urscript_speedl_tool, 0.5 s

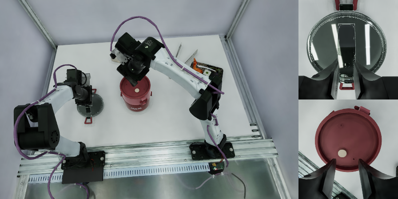R -73 657 437, -34 91 25, 60 0 80, 44. L -338 842 418, 0 93 36, 100 -1 4, 24. Camera 888, -2 89 46, 100 2 0

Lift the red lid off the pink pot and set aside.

speedl(in_tool([-0.003, 0.003, -0.002, 0.01, -0.01, 0.01]), a=5) # right
rq_move(131) # right
speedl(in_tool([-0.011, -0.001, 0.024, 0.01, 0.00, 0.02]), a=5) # left
rq_move(255) # left
